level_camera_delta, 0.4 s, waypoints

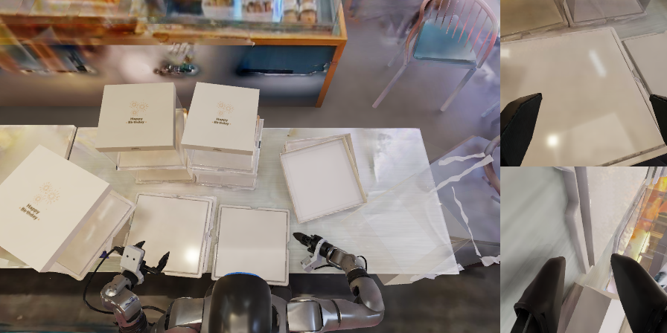R 172 1021 170, -71 52 47, -51 -84 18, 34. L -283 865 107, 34 56 75, 93 -7 -37, 82. Camera 1056, 0 92 40, 100 0 0

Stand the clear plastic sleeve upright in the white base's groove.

R485465488504541517501
